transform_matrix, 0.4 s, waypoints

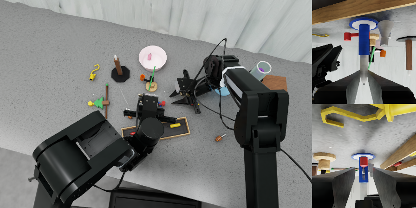R 429 -34 47, -27 77 -58, -95 -32 1, 28. L 397 39 98, 94 -5 -35, 5 100 -1, 14. Camera 133 12 743, 36 2 -93, 11 -99 2
right matrix: 0.171 -0.948 -0.267 0.429 -0.550 -0.317 0.773 -0.034 -0.818 0.014 -0.576 0.047; gripper: 0.028
left matrix: -0.346 0.054 0.937 0.397 0.013 0.999 -0.052 0.039 -0.938 -0.006 -0.346 0.098; gripper: 0.014

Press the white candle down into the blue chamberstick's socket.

right matrix: 0.169 -0.948 -0.268 0.429 -0.550 -0.317 0.773 -0.034 -0.818 0.016 -0.575 0.047
left matrix: -0.355 0.060 0.933 0.397 0.017 0.998 -0.058 0.038 -0.935 -0.005 -0.356 0.084; gripper: 0.000
